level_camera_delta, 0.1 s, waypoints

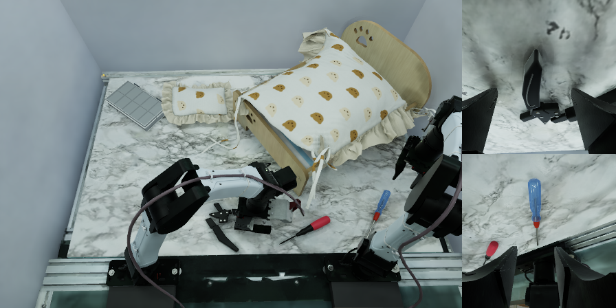R 477 818 389, -1 100 -2, 83 0 -56, 47. L 18 940 335, -4 100 1, -15 0 -99, 91. Camera 957, -1 87 50, 100 2 0

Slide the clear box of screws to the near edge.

R500500500500500500499 L490450510499500499501
